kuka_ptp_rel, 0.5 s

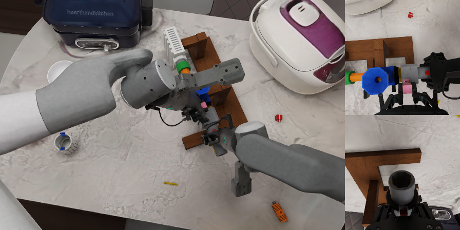R joints 108 43 -106 -117 -23 -37 58, 385 -55 184, 29 20 -93, -48 88 4, 34. L joints -126 31 112 -101 -116 53 -3, 424 -6 285, 24 -44 -87, -88 -47 -1, 16. Camera 178 29 949, 30 5 -95, 16 -99 0

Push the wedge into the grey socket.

R: PTP_REL {A1 -0.37, A2 -0.54, A3 0.16, A4 1.03, A5 -0.37, A6 -0.36, A7 -0.33}
R: GRIP(0.0)
L: PTP_REL {A1 -2.39, A2 -1.01, A3 3.72, A4 0.93, A5 0.59, A6 -2.24, A7 -3.21}
L: GRIP(0.0)
